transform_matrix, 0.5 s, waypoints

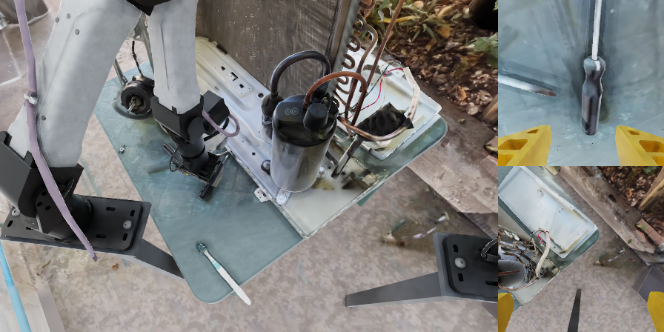R 274 -346 616, 50 2 -86, 4 -100 0, 94. L 197 204 64, -2 3 -100, -31 -95 -2, 43. Camera -89 7 722, 44 12 -89, 13 -99 -7
right matrix: 0.863 0.036 0.504 0.274 0.032 -0.999 0.017 -0.346 0.505 0.002 -0.863 0.616; gripper: 0.094
left matrix: 0.950 -0.311 -0.020 0.197 -0.310 -0.950 0.028 0.204 -0.028 -0.020 -0.999 0.064; gripper: 0.043

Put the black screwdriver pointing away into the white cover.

right matrix: 0.862 0.036 0.505 0.274 0.032 -0.999 0.017 -0.346 0.505 0.002 -0.863 0.617
left matrix: 0.951 -0.310 -0.010 0.201 -0.310 -0.951 0.010 0.197 -0.012 -0.006 -1.000 0.060; gripper: 0.042
